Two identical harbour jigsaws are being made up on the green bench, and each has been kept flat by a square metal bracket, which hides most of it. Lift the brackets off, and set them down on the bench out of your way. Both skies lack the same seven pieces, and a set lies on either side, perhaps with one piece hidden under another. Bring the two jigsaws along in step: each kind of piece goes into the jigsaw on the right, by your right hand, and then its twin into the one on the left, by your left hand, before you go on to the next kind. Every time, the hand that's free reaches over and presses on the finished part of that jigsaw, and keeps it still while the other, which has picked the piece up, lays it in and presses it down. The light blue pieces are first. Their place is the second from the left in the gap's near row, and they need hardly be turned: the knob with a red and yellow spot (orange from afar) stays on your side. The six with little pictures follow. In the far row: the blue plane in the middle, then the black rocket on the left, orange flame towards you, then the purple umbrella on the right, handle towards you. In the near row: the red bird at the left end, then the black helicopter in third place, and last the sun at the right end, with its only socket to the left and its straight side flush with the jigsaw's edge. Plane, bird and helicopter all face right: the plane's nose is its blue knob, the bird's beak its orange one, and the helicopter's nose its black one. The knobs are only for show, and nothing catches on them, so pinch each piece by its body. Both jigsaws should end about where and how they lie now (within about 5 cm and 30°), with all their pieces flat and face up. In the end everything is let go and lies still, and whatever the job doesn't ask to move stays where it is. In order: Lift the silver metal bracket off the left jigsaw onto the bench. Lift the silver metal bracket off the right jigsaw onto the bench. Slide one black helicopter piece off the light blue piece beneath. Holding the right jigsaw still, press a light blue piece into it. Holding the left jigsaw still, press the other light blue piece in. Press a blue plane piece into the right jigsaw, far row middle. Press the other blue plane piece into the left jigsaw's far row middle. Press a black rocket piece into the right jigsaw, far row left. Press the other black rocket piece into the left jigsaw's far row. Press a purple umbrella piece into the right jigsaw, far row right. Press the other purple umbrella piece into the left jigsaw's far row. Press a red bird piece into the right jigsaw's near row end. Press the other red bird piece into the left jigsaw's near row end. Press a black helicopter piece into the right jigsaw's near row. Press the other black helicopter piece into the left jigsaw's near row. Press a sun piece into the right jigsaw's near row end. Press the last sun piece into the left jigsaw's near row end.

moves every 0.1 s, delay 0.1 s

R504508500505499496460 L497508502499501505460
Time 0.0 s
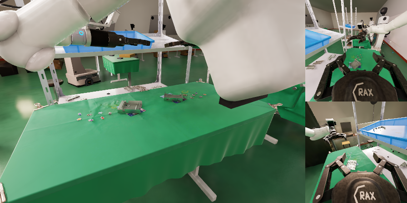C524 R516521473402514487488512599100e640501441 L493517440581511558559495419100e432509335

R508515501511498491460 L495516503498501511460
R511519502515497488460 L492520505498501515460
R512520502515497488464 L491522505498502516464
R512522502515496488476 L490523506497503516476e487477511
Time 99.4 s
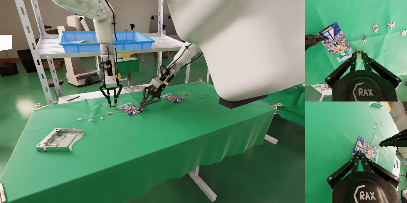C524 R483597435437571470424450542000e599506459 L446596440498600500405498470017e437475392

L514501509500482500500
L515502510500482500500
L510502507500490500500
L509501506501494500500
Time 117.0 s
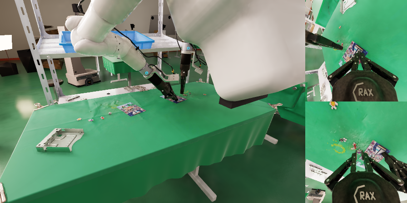C524 R546594489497600501463500407017e595476470 L537599465563571530485550415000e447509387

R477501502500517501490
R477501503501517501490
R476501503501518501490
R476501502500516501490
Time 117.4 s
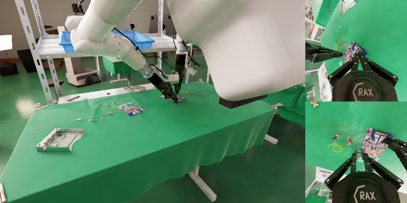C524 R539595491497600503439501421017e588477470 L537599465563571530485550414000e447509387

R483501501500509501490
R486501500500506501490
R487501501500506501490
R486500501500505501490
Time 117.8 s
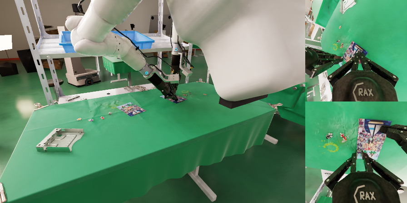C524 R533596492497600504428501431017e582478469 L537599465563571530485550414000e447509387

R488500500500504501490
R489500500500504501490
R489501501500504501490
R490501501
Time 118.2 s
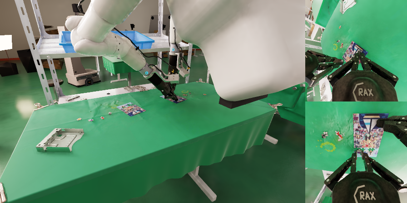C524 R530596493497600504424501435017e578478469 L537599465563571530485550414000e447509387

R492501500
R494501499
R495501499
R496500500
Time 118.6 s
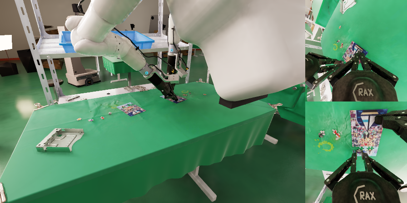C524 R528597493497600504423501436017e576479468 L537599465563571530485550414000e447509387

R496499500
R496499499
R497499499
R497499499
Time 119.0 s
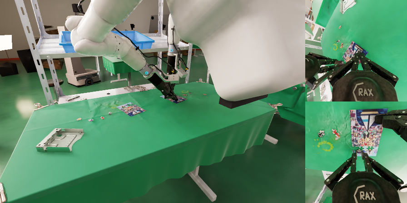C524 R528597493497600504423501436017e576479468 L537599465563571530485550414000e447509387

R498499500
hold
hold
hold
R499500500500500500514
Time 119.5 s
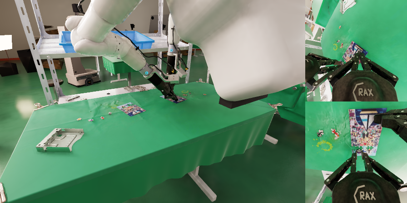C524 R527597493497600504423500436017e576479468 L537599465563571530485550414000e447509387

R500500500500500500506
hold
hold
hold
